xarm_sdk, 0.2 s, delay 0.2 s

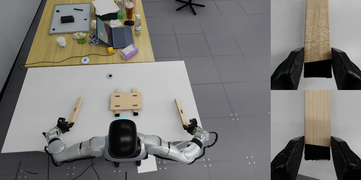R 141 -412 63, 54 21 -82, 12 -98 -18, 36. L 188 393 60, 62 -29 -73, -22 -96 19, 36. Camera -103 -40 1097, 46 -2 -89, -4 -100 1
right.set_servo_cartesian([140.7, -411.7, 62.6, -167.8, -33.4, 0.1])
right.set_gripper_position(369)
left.set_servo_cartesian([188.1, 392.8, 60.4, 165.3, -41.3, -3.0])
left.set_gripper_position(368)

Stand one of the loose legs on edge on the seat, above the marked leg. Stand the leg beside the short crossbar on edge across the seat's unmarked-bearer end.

right.set_servo_cartesian([163.6, -360.6, 82.8, -151.4, -31.9, -10.3])
right.set_gripper_position(0)
left.set_servo_cartesian([204.9, 350.5, 83.1, 147.8, -39.8, 11.3])
left.set_gripper_position(0)
